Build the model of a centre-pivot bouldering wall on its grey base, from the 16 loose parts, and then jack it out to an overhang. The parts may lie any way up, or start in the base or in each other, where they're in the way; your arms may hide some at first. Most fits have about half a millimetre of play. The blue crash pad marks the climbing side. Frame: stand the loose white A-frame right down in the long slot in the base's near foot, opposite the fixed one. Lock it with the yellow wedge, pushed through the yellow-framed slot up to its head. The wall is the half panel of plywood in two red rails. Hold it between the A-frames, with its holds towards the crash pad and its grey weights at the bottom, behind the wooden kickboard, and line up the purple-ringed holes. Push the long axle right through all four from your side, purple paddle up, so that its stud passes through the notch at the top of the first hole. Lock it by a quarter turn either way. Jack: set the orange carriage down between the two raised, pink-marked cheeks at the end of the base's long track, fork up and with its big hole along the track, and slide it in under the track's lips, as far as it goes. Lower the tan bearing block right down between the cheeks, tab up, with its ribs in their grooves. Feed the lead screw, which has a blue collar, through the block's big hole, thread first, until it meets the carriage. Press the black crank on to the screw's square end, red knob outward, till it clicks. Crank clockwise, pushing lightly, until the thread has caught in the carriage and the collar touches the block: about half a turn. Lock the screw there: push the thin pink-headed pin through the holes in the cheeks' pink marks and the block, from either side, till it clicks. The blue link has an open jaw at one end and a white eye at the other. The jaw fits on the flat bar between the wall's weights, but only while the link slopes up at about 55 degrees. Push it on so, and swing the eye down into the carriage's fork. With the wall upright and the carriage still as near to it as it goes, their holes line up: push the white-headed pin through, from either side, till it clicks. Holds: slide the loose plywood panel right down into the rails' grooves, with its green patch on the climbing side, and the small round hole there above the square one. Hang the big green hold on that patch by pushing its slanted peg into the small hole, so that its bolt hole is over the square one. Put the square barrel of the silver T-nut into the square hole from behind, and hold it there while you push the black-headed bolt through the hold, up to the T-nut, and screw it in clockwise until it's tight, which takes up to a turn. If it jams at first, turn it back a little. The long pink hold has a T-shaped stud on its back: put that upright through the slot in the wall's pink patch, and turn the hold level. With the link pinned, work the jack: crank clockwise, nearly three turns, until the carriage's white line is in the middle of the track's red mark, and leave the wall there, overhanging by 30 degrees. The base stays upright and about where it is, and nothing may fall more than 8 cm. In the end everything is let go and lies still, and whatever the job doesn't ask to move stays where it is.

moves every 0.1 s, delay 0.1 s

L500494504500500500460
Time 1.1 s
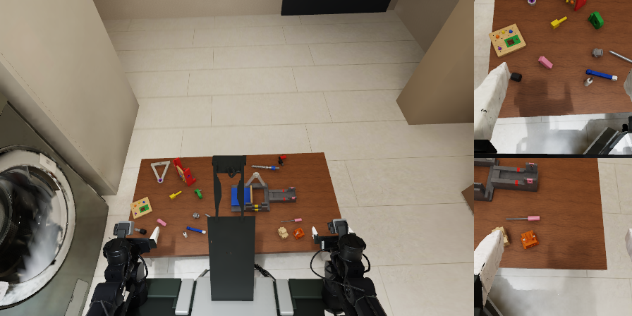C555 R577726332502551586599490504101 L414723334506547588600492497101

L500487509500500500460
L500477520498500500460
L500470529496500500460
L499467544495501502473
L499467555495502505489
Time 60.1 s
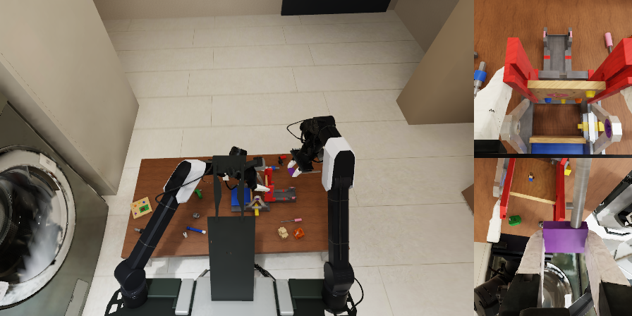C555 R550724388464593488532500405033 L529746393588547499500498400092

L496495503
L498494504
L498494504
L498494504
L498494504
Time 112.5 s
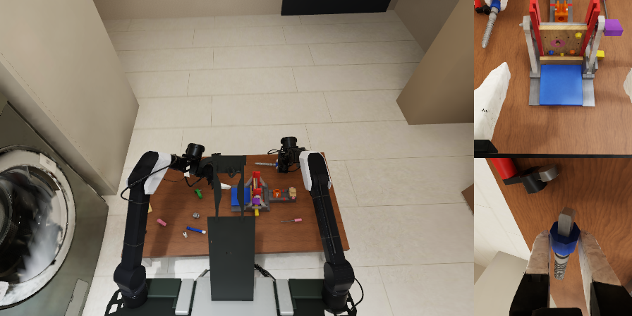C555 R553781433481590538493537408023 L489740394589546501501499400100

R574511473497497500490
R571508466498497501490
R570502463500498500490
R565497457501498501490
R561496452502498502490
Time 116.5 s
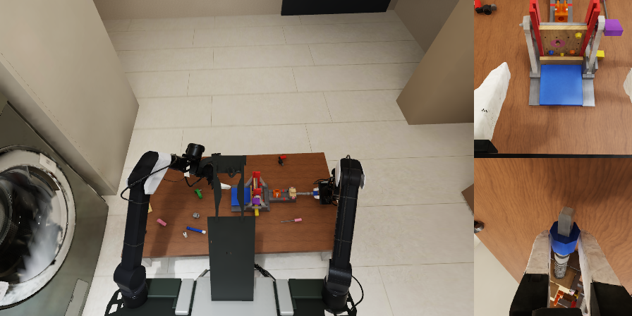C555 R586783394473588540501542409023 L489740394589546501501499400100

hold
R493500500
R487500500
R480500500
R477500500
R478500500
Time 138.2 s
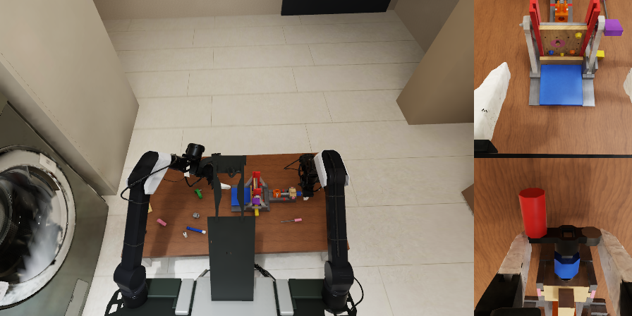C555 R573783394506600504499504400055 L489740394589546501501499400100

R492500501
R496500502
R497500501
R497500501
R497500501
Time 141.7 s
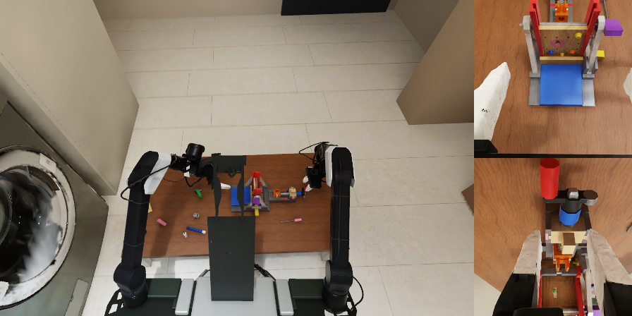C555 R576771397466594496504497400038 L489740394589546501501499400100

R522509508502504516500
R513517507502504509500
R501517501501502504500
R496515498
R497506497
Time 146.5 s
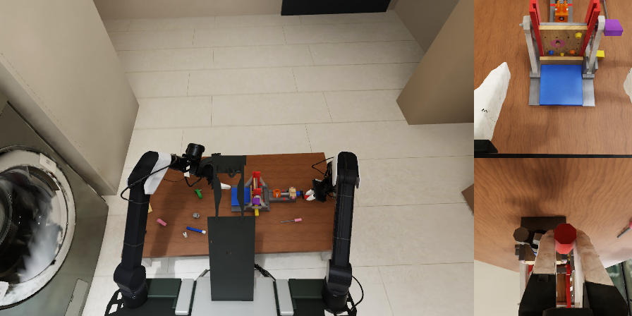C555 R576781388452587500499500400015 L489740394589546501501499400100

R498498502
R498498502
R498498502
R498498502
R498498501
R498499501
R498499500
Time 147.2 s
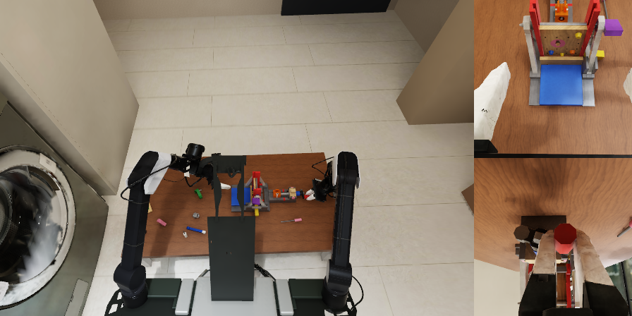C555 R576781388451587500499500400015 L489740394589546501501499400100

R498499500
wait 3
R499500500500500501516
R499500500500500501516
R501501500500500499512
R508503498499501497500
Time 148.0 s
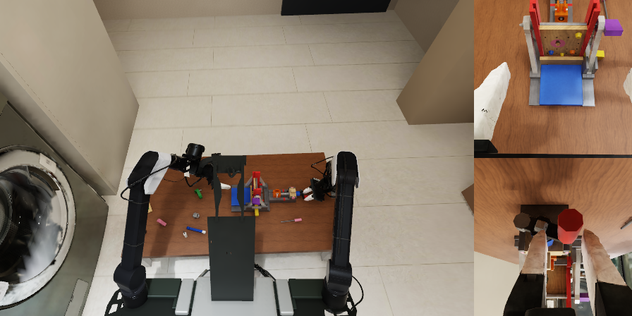C555 R573779389448585500500501400030 L489740394589546501501499400100

R511496498
R514490499
R517480500
R519473501
R504478491495498492509
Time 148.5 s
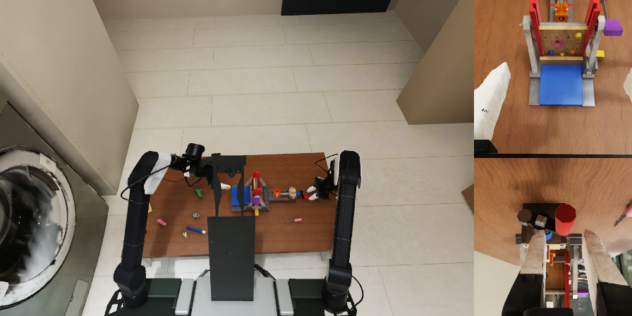C555 R579773388449586500500500400030 L489740394589546501501499400100

R489488481490496484509
R469499470489493478500
R463508464490492474500
R462507462496491471500
R466504462502491469500
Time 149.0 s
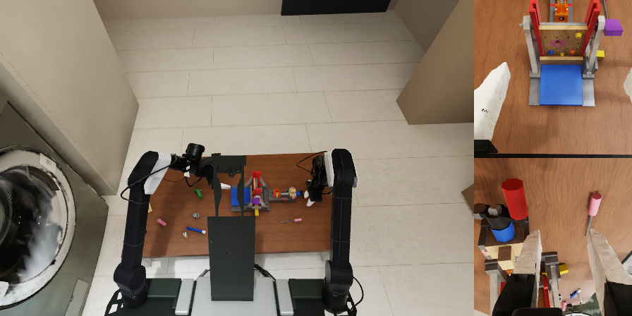C555 R571773377486598484504484401038 L489740394589546501501499400100

R471499466509493472500
R477497471514494475500
R488509478511496484500
R495523485507497492500
R505524491503500495500
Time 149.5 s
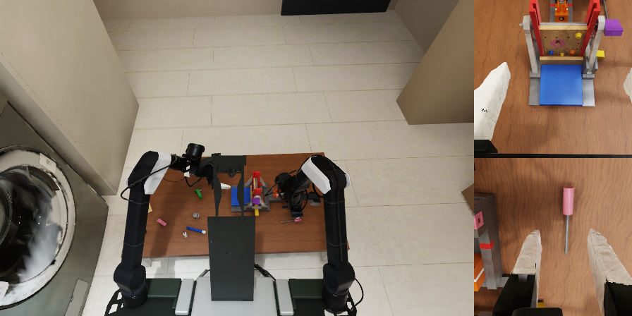C555 R561776366530595504508501400038 L489740394589546501501499400100

R506520492
R505510497
R504504498
R503501498
R502501498
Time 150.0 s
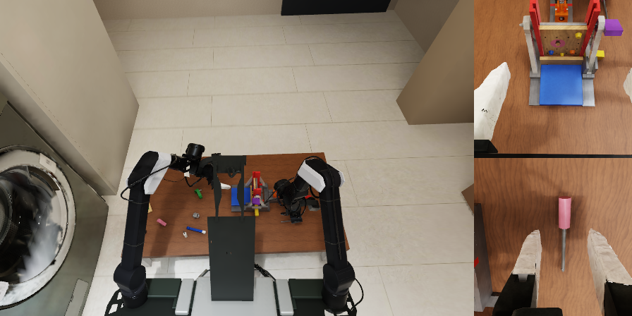C555 R561781364531595503508501400038 L489740394589546501501499400100

R502501499
R502501499
R502501499
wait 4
R502505500
R503511500
R506518499
R507523499
R506519500
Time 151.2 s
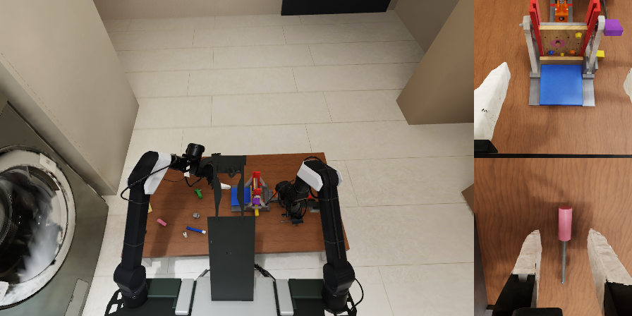C555 R564787364532595504508501400038 L489740394589546501501499400100

R504514501
R501507502500500500462
R499502502500500500462
R499500503501500500477
R499500503501500501490
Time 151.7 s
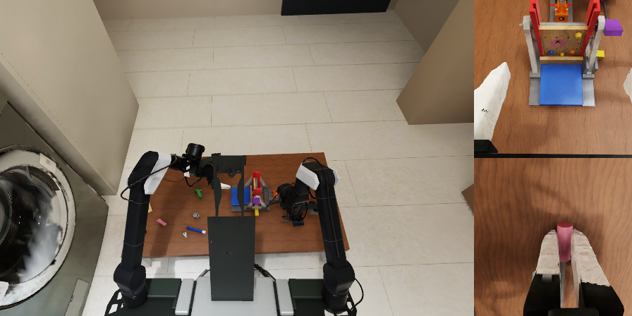C555 R565791364532595502508500400011 L489740394589546501501499400100

R499500501500500501490
R499500501500500500490
hold
hold
hold
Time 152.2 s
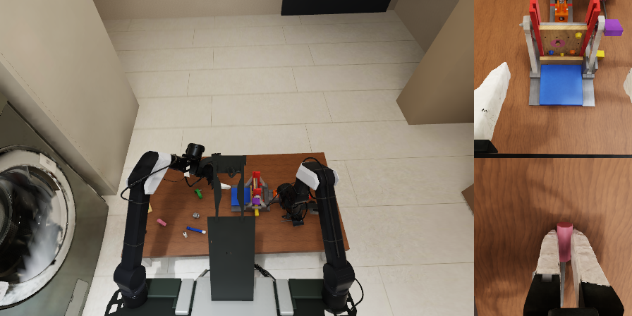C555 R565791365532595503508500400011 L489740394589546501501499400100

hold
R500492500
R500485500
R498473504
R497465506
R493455517500495503490
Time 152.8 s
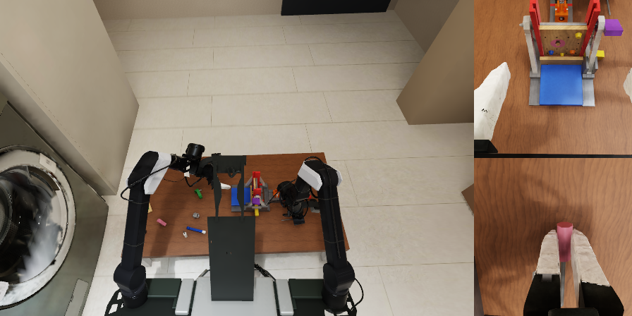C555 R565783365532595501508498400011 L489740394589546501501499400100

R490448526497489505490
R486455540496482508490
R486466548495477510490
R488482551495474511490
R491492551495473512490
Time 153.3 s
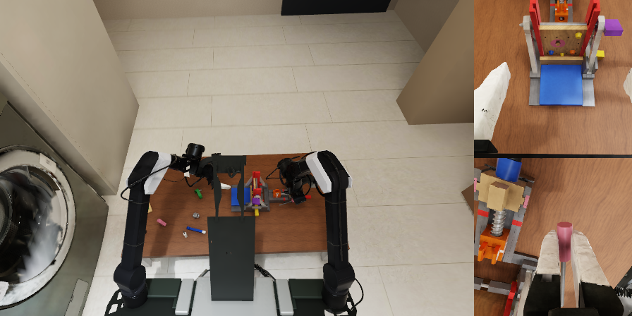C555 R559765380520598501540493409011 L489740394589546501501499400100

R493501550497472512490
R496505551499471512490
R499510549502471512490
R502514549505471512490
R506518546508471510490
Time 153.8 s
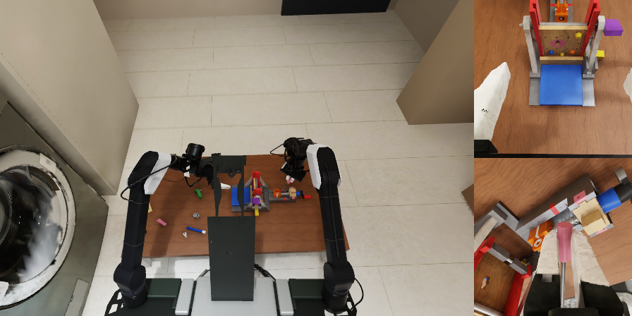C555 R556766404496600503584506446011 L489740394589546501501499400100

R508522545511472510490
R509525540512476508490
R510527537513480505490
R507524528512487503490
R505521521512492502490
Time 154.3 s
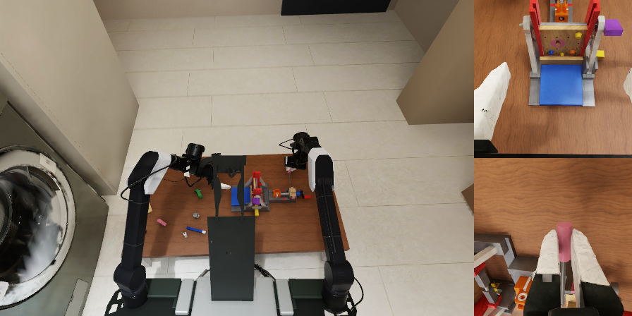C555 R560779425477596518597525494011 L489740394589546501501499400100

R503511510508495501490
R502502504504499500490
R501497501503500500490
R500497499503499500490
R500498496
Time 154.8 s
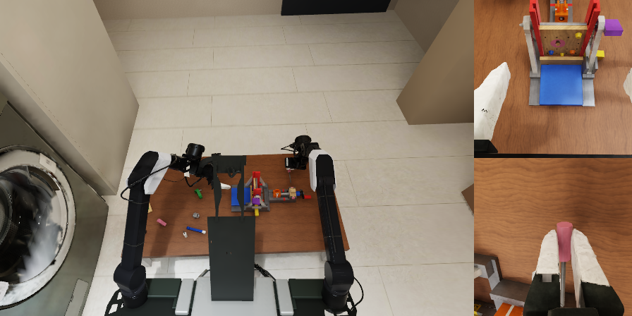C555 R561782428475593526597525500011 L489740394589546501501499400100

R500498495501500500490
R500497495
R500497495
R499498495
R499499494
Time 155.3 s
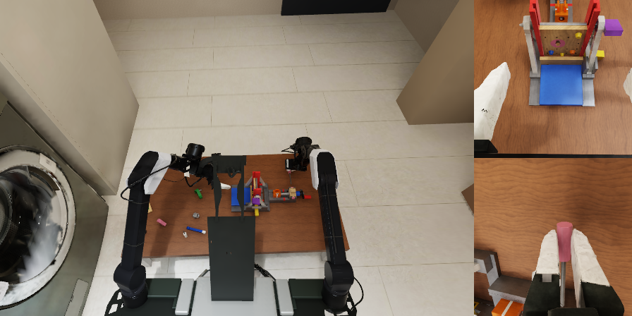C555 R561782426475593527597525501011 L489740394589546501501499400100

R500498493
R500498494
R500498495
R501499496
R501499498
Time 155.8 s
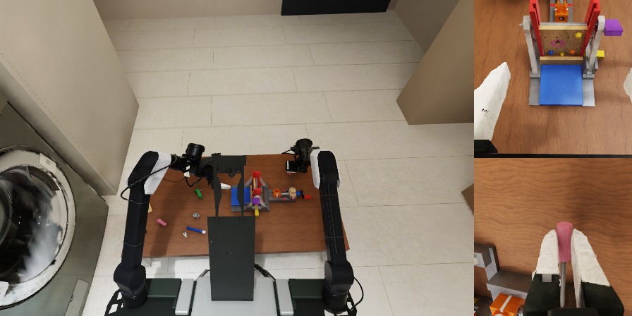C555 R561782423475593527597525501011 L489740394589546501501499400100

hold
hold
R499498500
hold
hold
hold
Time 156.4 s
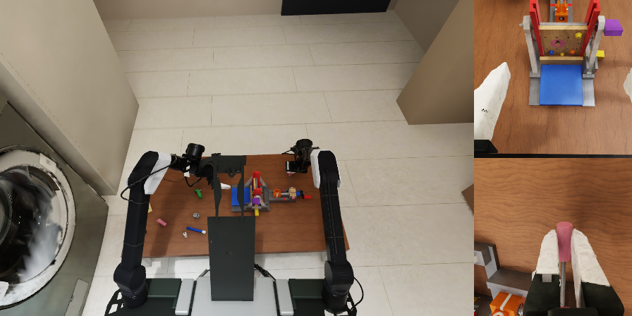C555 R561781423475593527597525501011 L489740394589546501501499400100

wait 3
R500500499
hold
R500500498
hold
hold
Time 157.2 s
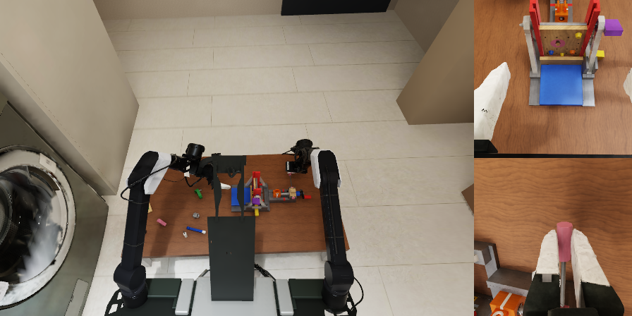C555 R561781423475593527597525501011 L489740394589546501501499400100

R500501499
R500501498
R500501498
R500500498
hold
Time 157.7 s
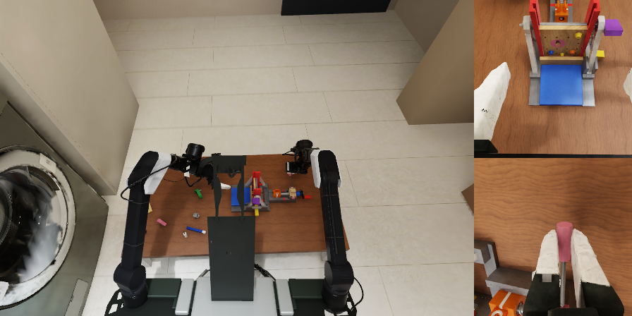C555 R561782422475593527597525501011 L489740394589546501501499400100

R500500498
R500500498
R500500497
R500500498
R500500498
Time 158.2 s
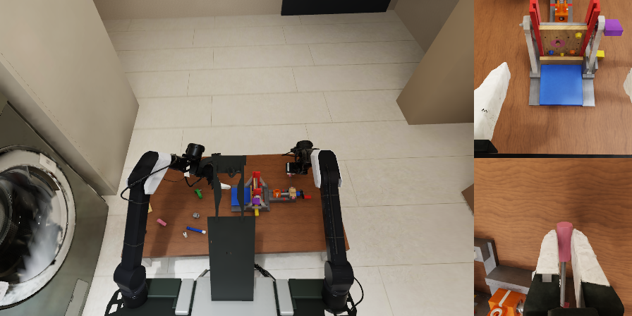C555 R561781421475593527597525500011 L489740394589546501501499400100

R500500498
R500500497
R500500496
R500500495
R500501495
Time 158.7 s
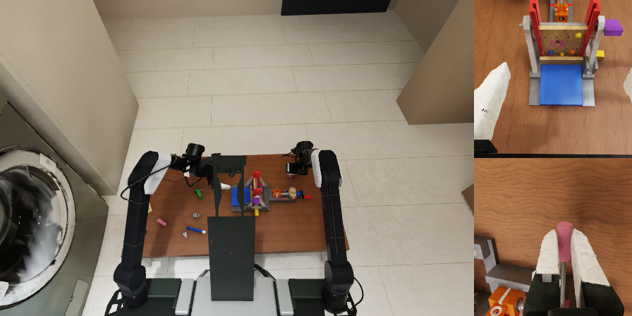C555 R561781420475593528597526500011 L489740394589546501501499400100

R500501495
R500501496
R500501497
R500501498
R500501498
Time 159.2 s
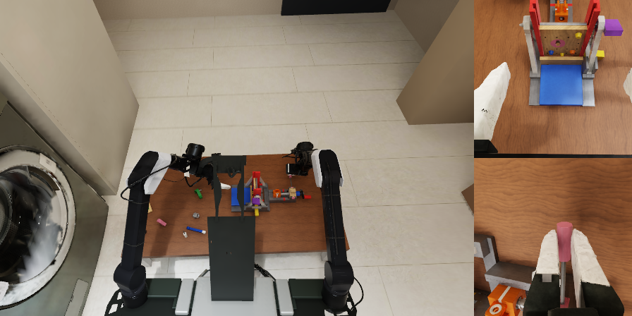C555 R561781420475593528597526501011 L489740394589546501501499400100

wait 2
R500500497500500500507
R500500495
R500500493
R500500491
R500500490
R500500490
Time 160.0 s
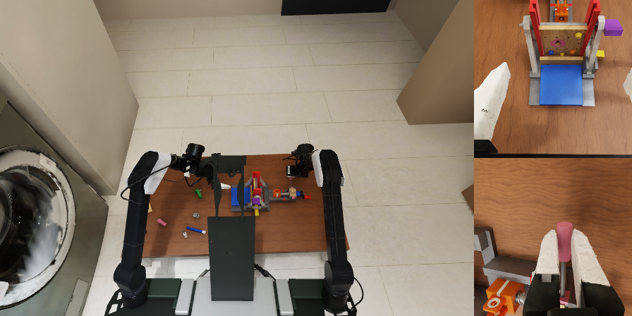C555 R561781416475593528597526501012 L489740394589546501501499400100

R500500490
R500500490
R500500490
R500500489
R499500489
